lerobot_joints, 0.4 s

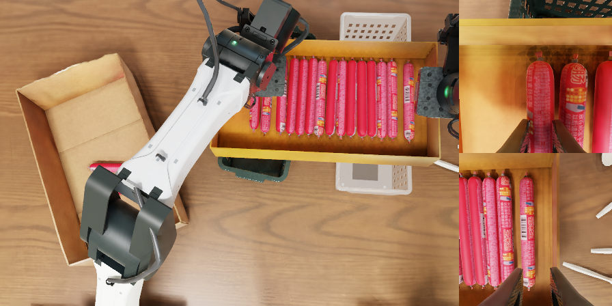R joints 1 98 87 -60 0 3, 386 -255 198, 33 -1 -94, -6 -100 -1, 20. L joints -30 127 112 -58 -7 -25, 448 23 117, 31 -2 -95, -6 -100 0, 16. Camera 144 -3 875, 21 9 -97, 2 -100 -9
{"right_j1.pos": 1.2, "right_j2.pos": 98.3, "right_j3.pos": 86.8, "right_j4.pos": -59.5, "right_j5.pos": -0.2, "right_j6.pos": 3.2, "right_grip.pos": 22, "left_j1.pos": -30.2, "left_j2.pos": 127.5, "left_j3.pos": 112.1, "left_j4.pos": -57.9, "left_j5.pos": -7.5, "left_j6.pos": -24.7, "left_grip.pos": 18}

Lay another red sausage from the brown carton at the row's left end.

{"right_j1.pos": 1.2, "right_j2.pos": 98.3, "right_j3.pos": 86.8, "right_j4.pos": -59.5, "right_j5.pos": -0.2, "right_j6.pos": 3.2, "right_grip.pos": 21, "left_j1.pos": -30.2, "left_j2.pos": 127.5, "left_j3.pos": 112.2, "left_j4.pos": -58.0, "left_j5.pos": -8.0, "left_j6.pos": -24.7, "left_grip.pos": 34}
